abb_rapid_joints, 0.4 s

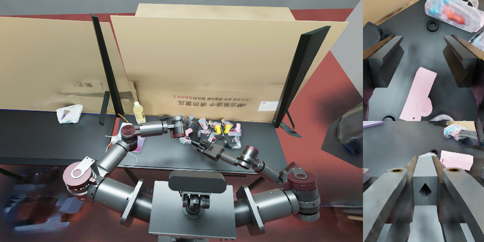R joints 131 -66 -129 -111 34 61 18, 382 -26 97, 53 69 -49, 80 -61 1, 0. L joints 10 98 -2 -51 -58 61 -49, 543 -14 57, 44 -28 -85, -54 -84 -1, 43. Camera -153 43 1222, 52 2 -85, 6 -100 2
T_ROB_R: MoveAbsJ [131.1,-66.4,-128.9,-110.9,33.6,61.1,18.2], vmax, fine, tool0;
T_ROB_R: g_MoveTo 0.0;
T_ROB_L: MoveAbsJ [9.8,98.0,-2.4,-50.6,-57.7,60.6,-49.0], vmax, fine, tool0;
T_ROB_L: g_MoveTo 42.7;

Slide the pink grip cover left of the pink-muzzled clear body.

T_ROB_R: MoveAbsJ [129.7,-65.8,-129.5,-110.9,32.1,57.8,18.5], vmax, fine, tool0;
T_ROB_L: MoveAbsJ [10.8,86.3,-4.1,-64.2,-63.6,57.0,-31.1], vmax, fine, tool0;
T_ROB_L: g_MoveTo 44.4;
